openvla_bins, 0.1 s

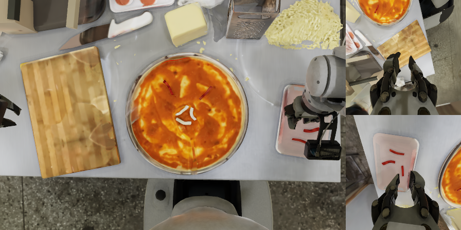R 322 12 738, 10 34 94, -99 -1 11, 26. L -333 1 593, 51 14 85, -34 94 5, 20. Camera 833, -11 1 -99

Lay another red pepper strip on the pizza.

130 128 129 129 128 126 55 128 128 128 128 128 128 44
